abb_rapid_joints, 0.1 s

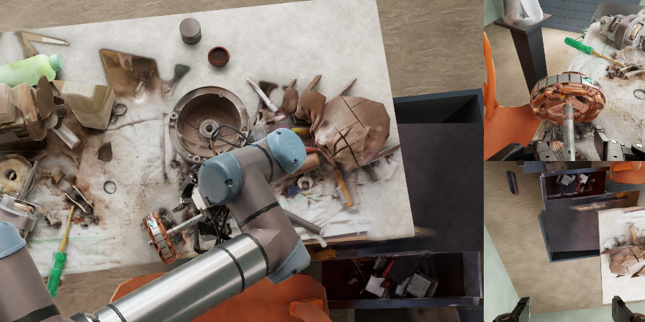R joints 44 -126 110 -94 -70 -41, 375 -504 433, 48 -1 -88, 1 100 0, 88. L joints 33 -53 81 -74 -88 3, 391 107 71, -35 59 -73, 87 50 0, 50. Camera 274 -12 1276, 20 1 -98, 5 -100 0
T_ROB_R: MoveAbsJ [44.4,-126.4,109.9,-94.2,-70.3,-40.9], vmax, fine, tool0;
T_ROB_R: g_MoveTo 87.6;
T_ROB_L: MoveAbsJ [33.3,-52.8,80.7,-74.0,-87.6,3.1], vmax, fine, tool0;
T_ROB_L: g_MoveTo 50.1;

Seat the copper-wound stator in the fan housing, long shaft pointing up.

T_ROB_L: MoveAbsJ [33.1,-53.6,83.3,-75.8,-87.4,3.3], vmax, fine, tool0;
T_ROB_L: g_MoveTo 29.8;
